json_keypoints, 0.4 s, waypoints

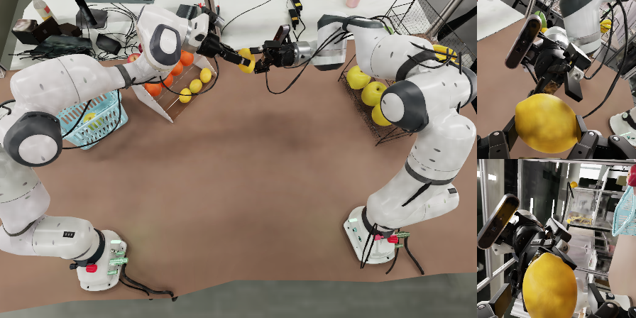R 529 -97 422, -21 96 19, 13 22 -97, 89. L 529 -88 426, -2 -84 -55, -85 -27 45, 71. Camera -160 -21 1158, 40 -2 -92, -9 -100 -2
{"right": {"points": [553.3, -212.5, 399.9, 521.4, -109.2, 475.3, 535.8, -85.4, 369.6]}, "left": {"points": [530.9, 12.7, 491.1, 490.3, -100.3, 445.8, 567.7, -75.4, 405.3]}}

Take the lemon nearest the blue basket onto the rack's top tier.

{"right": {"points": [552.9, -212.9, 399.6, 523.7, -105.0, 454.3, 532.4, -90.5, 390.5]}, "left": {"points": [531.0, 12.5, 491.2, 507.1, -94.9, 436.9, 550.9, -80.8, 414.1]}}
